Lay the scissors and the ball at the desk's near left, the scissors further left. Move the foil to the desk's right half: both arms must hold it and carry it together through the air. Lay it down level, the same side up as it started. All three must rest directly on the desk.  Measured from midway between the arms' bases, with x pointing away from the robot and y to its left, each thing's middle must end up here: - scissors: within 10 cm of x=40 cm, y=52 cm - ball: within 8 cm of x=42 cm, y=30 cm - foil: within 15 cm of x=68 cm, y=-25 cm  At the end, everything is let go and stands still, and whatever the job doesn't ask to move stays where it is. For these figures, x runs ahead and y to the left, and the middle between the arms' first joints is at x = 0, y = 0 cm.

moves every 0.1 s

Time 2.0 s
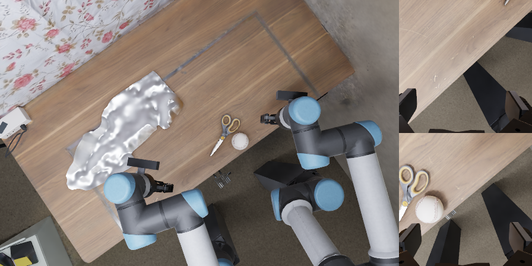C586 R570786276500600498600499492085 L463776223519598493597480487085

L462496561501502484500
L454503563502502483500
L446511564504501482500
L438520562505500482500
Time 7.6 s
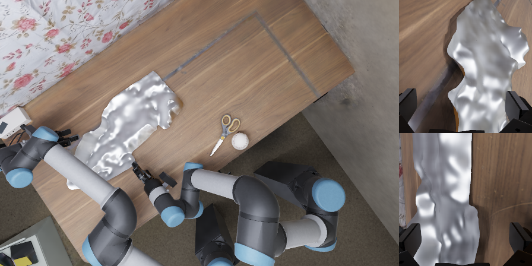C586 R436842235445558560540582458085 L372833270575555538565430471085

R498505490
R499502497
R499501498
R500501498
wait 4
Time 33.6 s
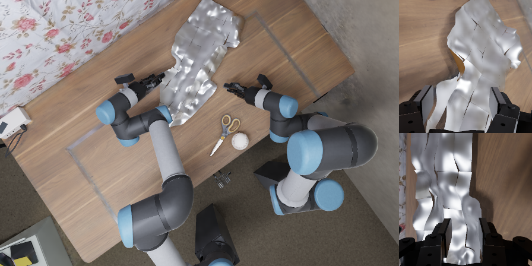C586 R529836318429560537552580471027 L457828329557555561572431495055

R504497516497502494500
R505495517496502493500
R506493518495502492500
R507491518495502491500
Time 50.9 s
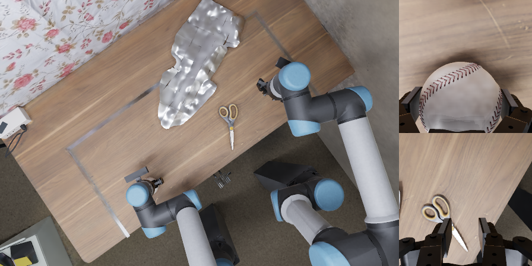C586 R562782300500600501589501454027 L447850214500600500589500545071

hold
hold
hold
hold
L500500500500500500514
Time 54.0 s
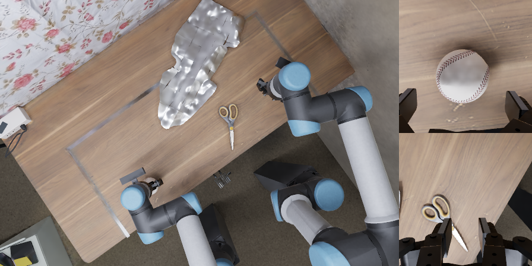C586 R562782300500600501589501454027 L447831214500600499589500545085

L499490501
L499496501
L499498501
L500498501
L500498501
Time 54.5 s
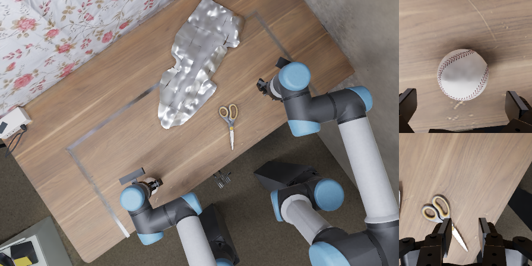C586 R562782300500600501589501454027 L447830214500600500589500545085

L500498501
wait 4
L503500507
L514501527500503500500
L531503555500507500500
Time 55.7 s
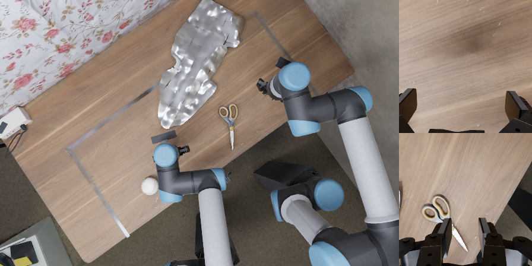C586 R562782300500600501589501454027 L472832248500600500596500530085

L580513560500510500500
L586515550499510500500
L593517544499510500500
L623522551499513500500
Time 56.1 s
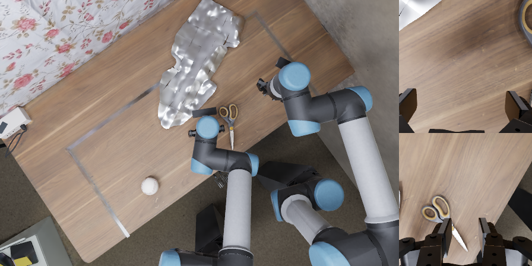C586 R562782300500600501589501454027 L512838273500600500599500514085

L601519532500510500500
L566513517500507500500
L531507506500503500500
L508504501
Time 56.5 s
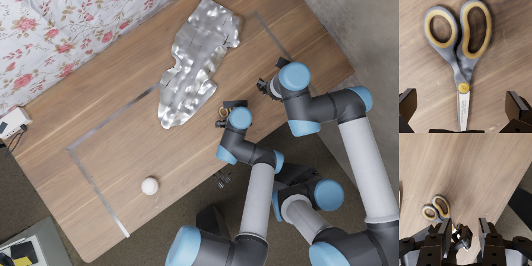C586 R562782300500600501589501454027 L534841279500600500600500506085

L501503500
L500502500
L500502500
L500503499
L500502500
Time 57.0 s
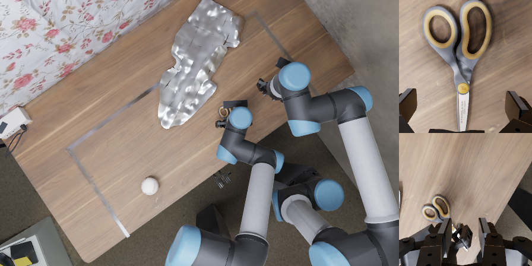C586 R562782300500600501589501454027 L534842279500600500600500506085

hold
hold
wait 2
L500505499500500500470
L500510499500500500470
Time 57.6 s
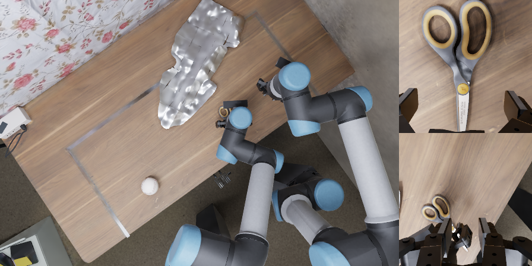C586 R562782300500600501589501454027 L534843279500600500600500506075

L500513499500500500472
L500512500500500500488
L500509500
L500508500
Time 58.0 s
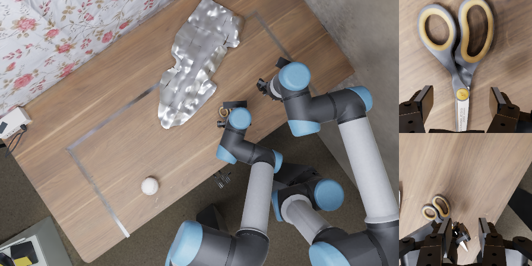C586 R562782300500600501589501454027 L534846279500600500600500506055

L500508499
L499508499
L499508499
L500507499
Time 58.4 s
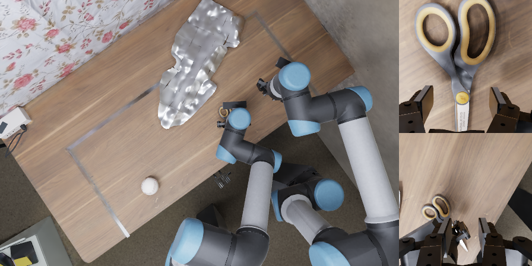C586 R562782300500600501589501454027 L534849279500600500600500506055

L500507499
L500506499
L499505499
L499505499
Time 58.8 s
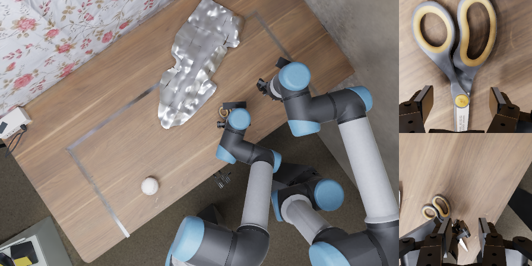C586 R562782300500600501589501454027 L534850279500600500600500506055

L499504499
L500504499
L500504499
L499504499
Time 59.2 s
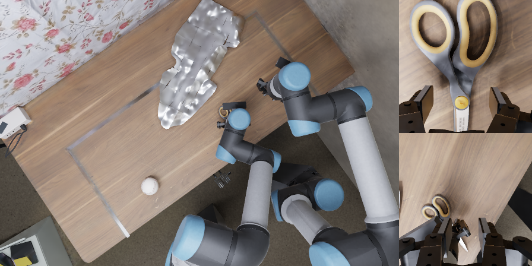C586 R562782300500600501589501454027 L534851279500600500600500506055

L499504499
L499503499
L500504499
L500504499
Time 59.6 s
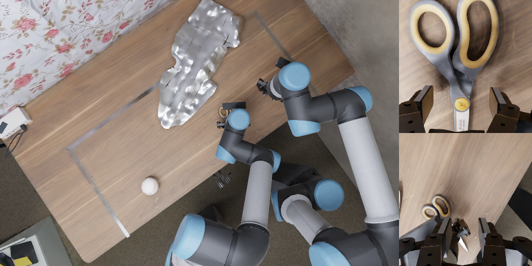C586 R562782300500600501589501454027 L534853279500600500600500506055

L499504499
L499503499
L499504499
L500503499
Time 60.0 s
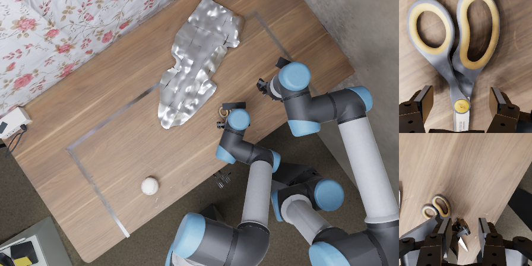C586 R562782300500600501589501454027 L534854279500600500600500506055

L500502499
L500501499
hold
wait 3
L500500500500499500460
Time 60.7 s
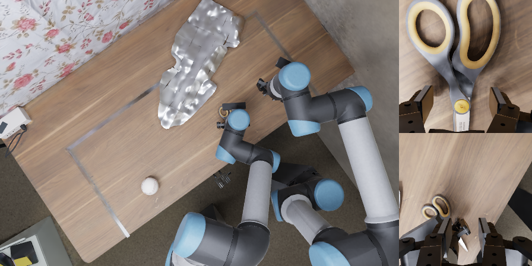C586 R562782300500600501589501454027 L534854279500600500600500506055

L500500500500499500460
L500500500500500500460
L500500500500500500463
L500500500500500500476
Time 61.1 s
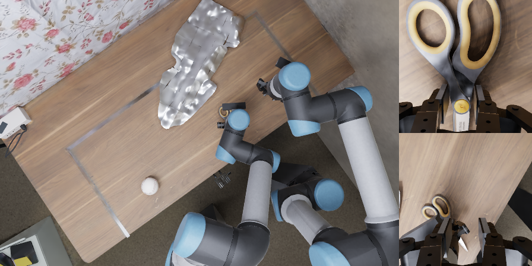C586 R562782300500600501589501454027 L534854279500600500600500506025

L500500500500500500476
L500500500500500500476
hold
hold
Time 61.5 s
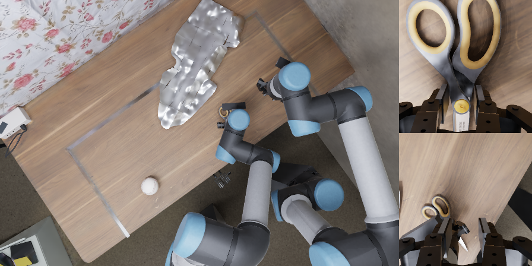C586 R562782300500600501589501454027 L534854279500600500600500507025

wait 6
L500494500
L500488500
L500483501
L500486501
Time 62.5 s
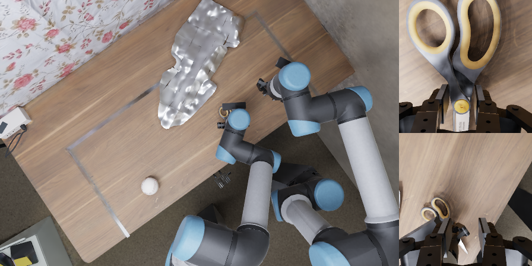C586 R562782300500600501589501454027 L534851279500600499600500507025

L500485502
L500483502
L500480502
L500479502
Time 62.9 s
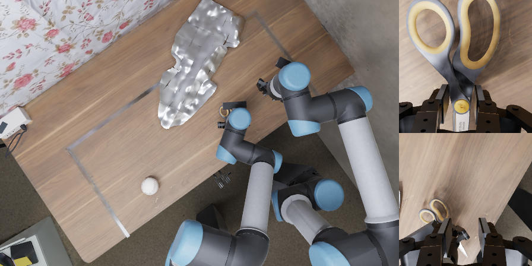C586 R562782300500600501589501454027 L534847279500600499600500507025

L500479502
L500478502
L500485502
L500484502
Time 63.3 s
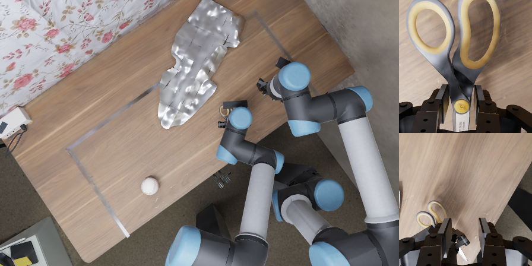C586 R562782300500600501589501454027 L534841278500600499600500507025

L500484502
L500479502
L500479502
L500478502
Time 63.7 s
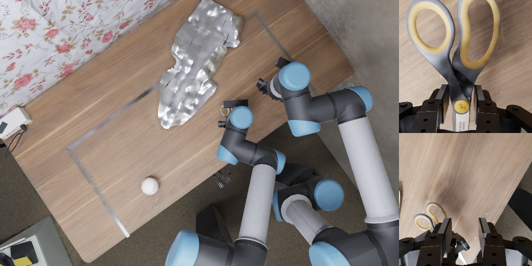C586 R562782300500600501589501454027 L534837278500600499600500507025

L500478502
L500479502
L500481502
L500481502
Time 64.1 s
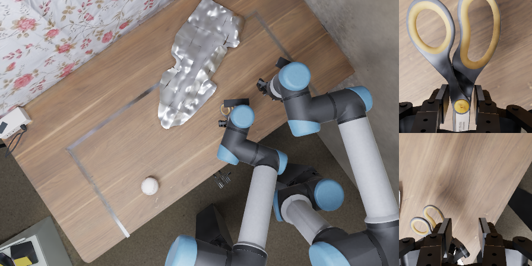C586 R562782300500600501589501454027 L534830278500600499600500507025

L500480502
L500478502
L500478502
L500479502
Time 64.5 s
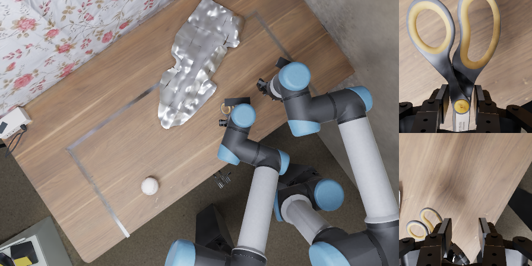C586 R562782300500600501589501454027 L534824279500600499600500507025

L500479502
L500479502
L500481501
L500481501
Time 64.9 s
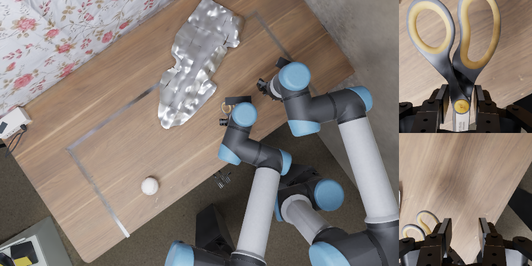C586 R562782300500600501589501454027 L534819279500600499600500507025

L500480501
L500478502
L500478501
L500478501
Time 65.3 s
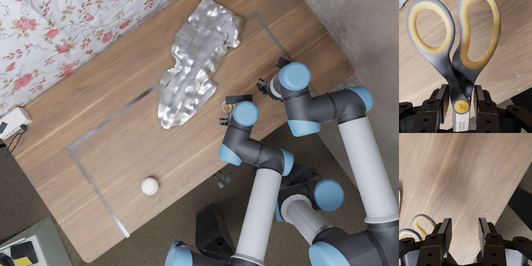C586 R562782300500600501589501454027 L534814279500600499600500507025

L500481501
L500487502
L500493501
L500495501
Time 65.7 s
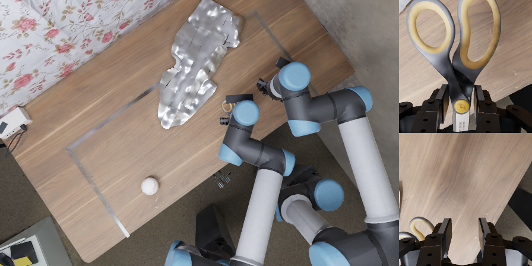C586 R562782300500600501589501454027 L534810279500600499600500507025

L500495501
L500496501
L500496501
L500497501
L500498500
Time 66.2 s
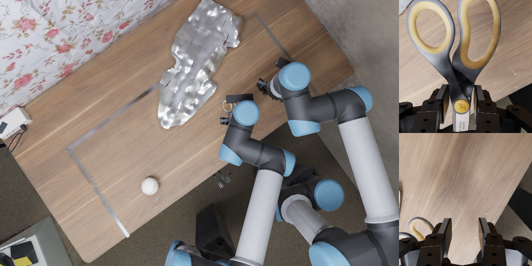C586 R562782300500600501589501454027 L534809279500600500600500507025

hold
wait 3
L496501500
L486503500500501500490
L470506500
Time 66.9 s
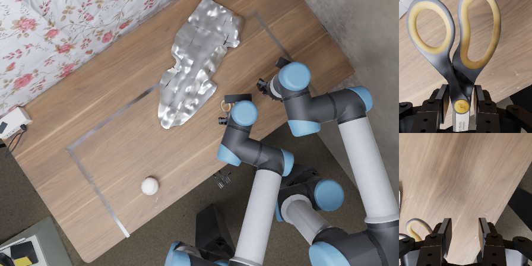C586 R562782300500600501589501454027 L531809279500600500600500506025

L454511499500503500490
L439514496500503500490
L426517491500505500490
L414520485499505500490
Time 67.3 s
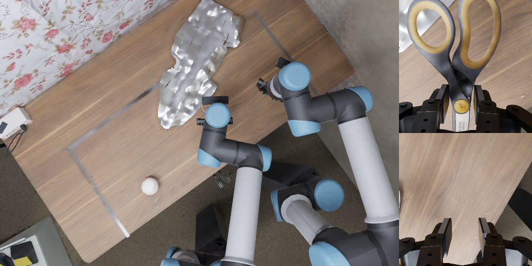C586 R562782300500600501589501454027 L509814278500600500600500502024

L406522478499505500490
L400524469500505500490
L397526459500506500490
L396526449500507500490
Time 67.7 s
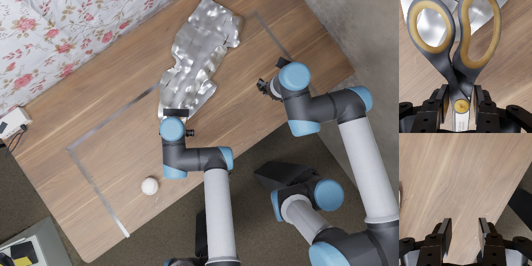C586 R562782300500600501589501454027 L478821269500600500600500496024

L398526440499507500490
L402527431499506500490
L408526423500506500490
L417526417500506500490
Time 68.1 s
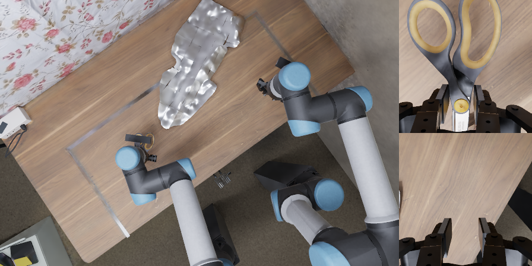C586 R562782300500600501589501454027 L443829246500600500599500488024

L426525412500507500490
L436524410499507500490
L447522410499506500490
L457521414499505500490
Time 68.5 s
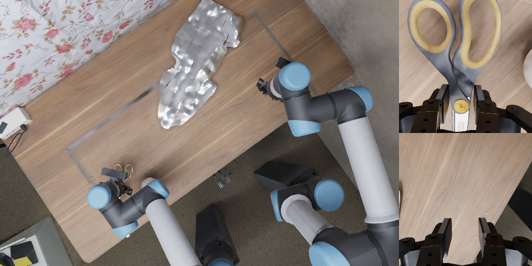C586 R562782300500600501589501454027 L416838211500600500598500479024

L466519419500505500490
L474517427500505500490
L482514436500504499490
L488512448500503499490
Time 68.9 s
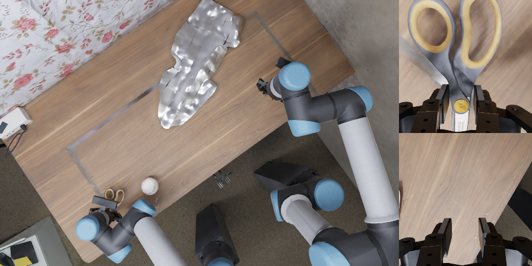C586 R562782300500600501589501454027 L407843186500600500597500474024

L493509461
L497507475
L500504489
L501503496
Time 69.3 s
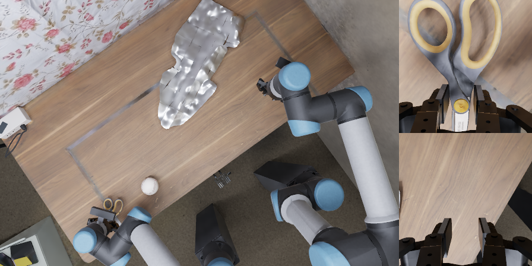C586 R562782300500600501589501454027 L405845177500600500596500473024

L501502499
L501502499
L501502499
L501502499
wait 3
L500504500
L500507500
L500509500
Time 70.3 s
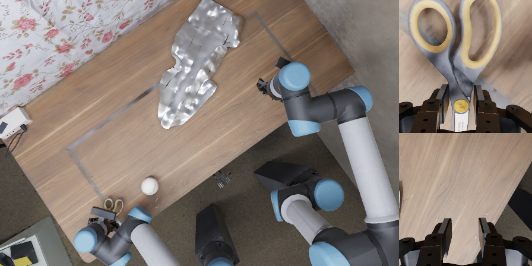C586 R562782300500600501589501454027 L405846177500600500596500473024

L500509500
L500507500
L500506500
L501505500
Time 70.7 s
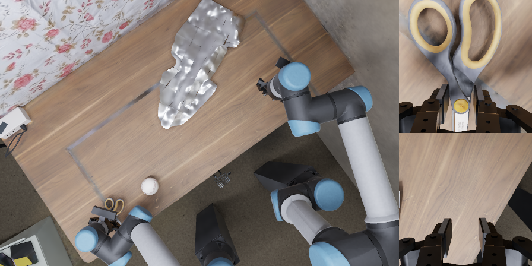C586 R562782300500600501589501454027 L405849177500600500596500473024

L501506500
L500506500
L500505500
L500504500
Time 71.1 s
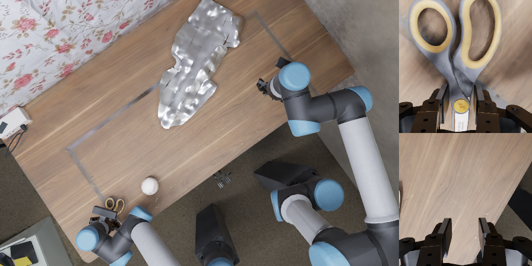C586 R562782300500600501589501454027 L405851177500600500596500473024

L500503500
L500504500
L500504500
L500504500
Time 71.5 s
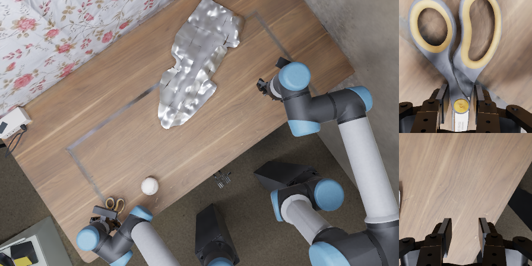C586 R562782300500600501589501454027 L405852177500600500596500473024

L500503500
L501503500
L501503500
L500503500
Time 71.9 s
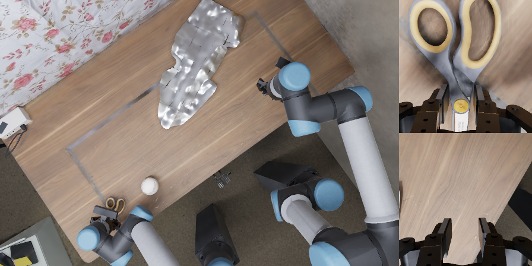C586 R562782300500600501589501454027 L405853177500600500596500473024

L500503500
L500503500
L500503501
L500503501
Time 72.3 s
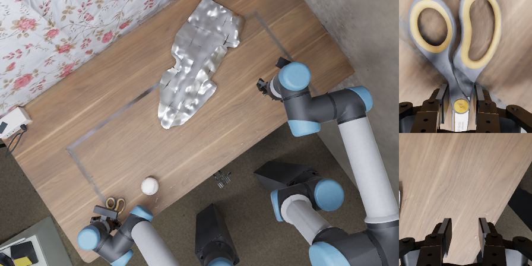C586 R562782300500600501589501454027 L405854177500600500596500473024

hold
hold
hold
hold
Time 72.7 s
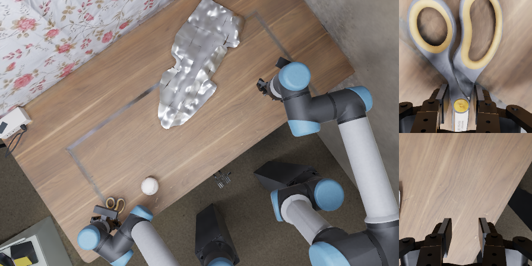C586 R562782300500600501589501454027 L405854177500600500596500473024

L501500500499501500518
L501500500499501500518
L501500500500501500518
L500500500500500500510
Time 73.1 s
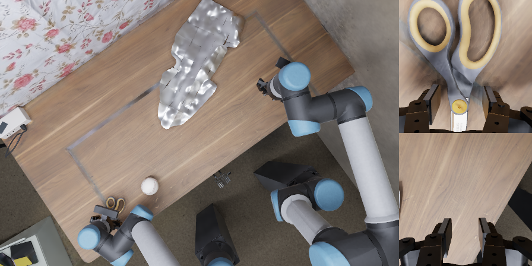C586 R562782300500600501589501454027 L405854177500600500596500472042

hold
hold
hold
hold
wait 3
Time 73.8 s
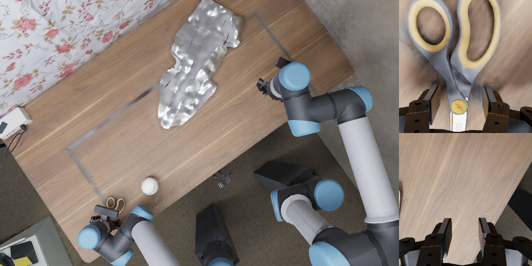C586 R562782300500600501589501454027 L405854177500600500596500472042

L499494500500500500540
L499488500500500500540
L500483500500500500540
L500483500500500501528
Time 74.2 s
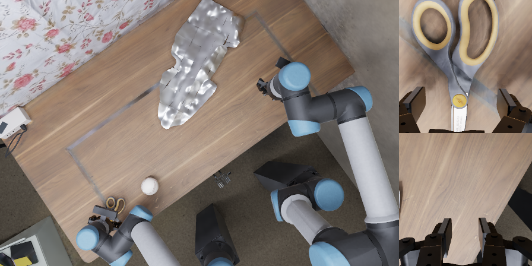C586 R562782300500600501589501454027 L405850177501600499596499472076

L500482500500500501516
L499482501
L499481501
L499484501
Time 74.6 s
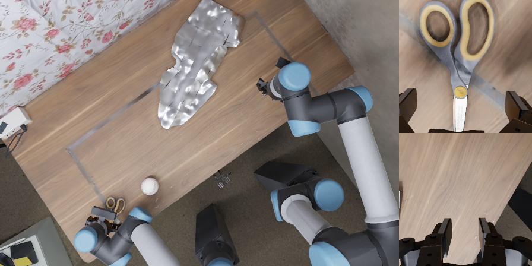C586 R562782300500600501589501454027 L405845177500600499596500472085

L500489500
L500495500
hold
hold
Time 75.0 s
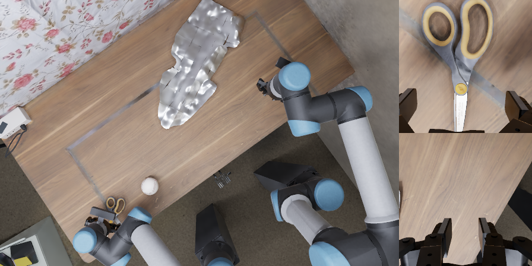C586 R562782300500600501589501454027 L405843177500600499596500472085

hold
hold
hold
hold
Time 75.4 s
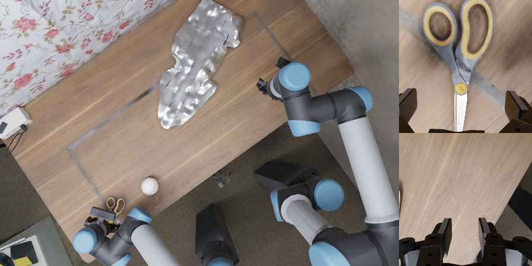C586 R562782300500600501589501454027 L405843177500600500596500472085

hold
hold
hold
hold
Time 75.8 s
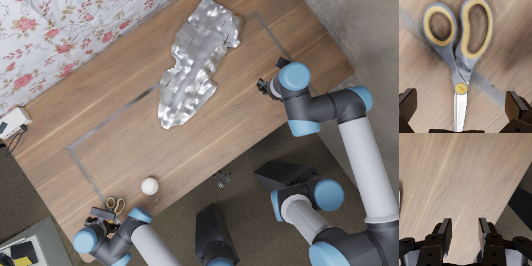C586 R562782300500600501589501454027 L405843177500600500596500472085

hold
hold
hold
hold
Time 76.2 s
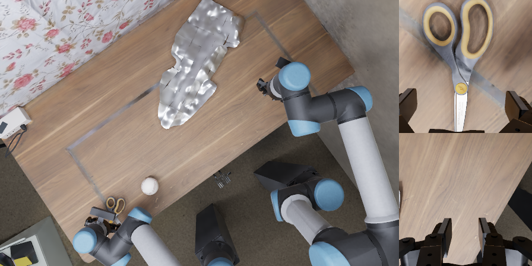C586 R562782300500600501589501454027 L405843177500600500596500472085

done
